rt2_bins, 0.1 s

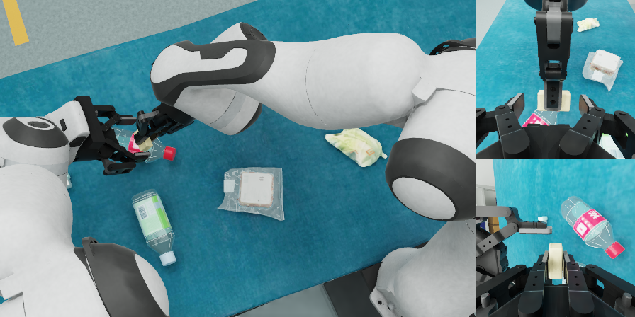R 463 138 159, 1 70 -71, -1 -71 -71, 16. L 465 157 164, -2 -72 -69, -100 1 1, 70. Camera 60 100 1191, 27 -10 -96, -39 -92 -1

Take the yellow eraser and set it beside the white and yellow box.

0 128 128 128 128 128 128 255 128 128 128 128 128 128 45
